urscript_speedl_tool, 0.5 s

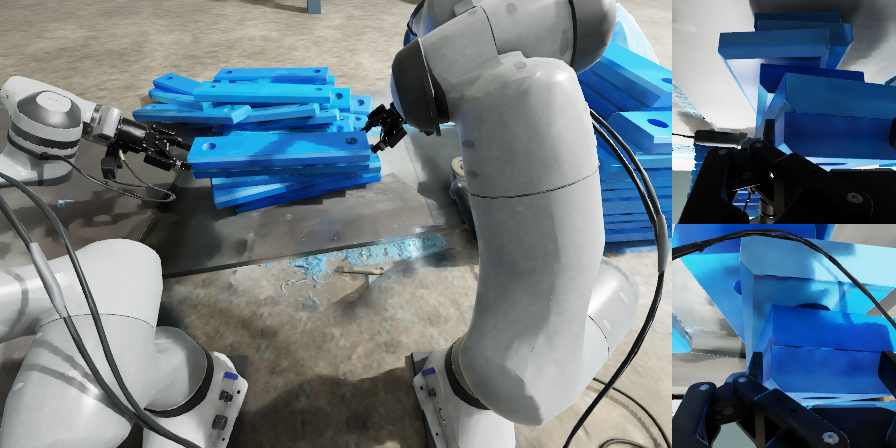R 92 484 716, -73 64 -23, 30 0 -95, 88. L -398 482 638, 73 64 23, -31 1 95, 88. Camera 658, 0 77 64, 100 -1 0

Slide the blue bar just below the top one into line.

speedl(in_tool([0.016, 0.006, -0.016, 0.21, 0.00, 0.17]), a=5) # right
rq_move(0) # right
speedl(in_tool([0.015, 0.005, -0.016, 0.22, 0.00, 0.18]), a=5) # left
rq_move(0) # left
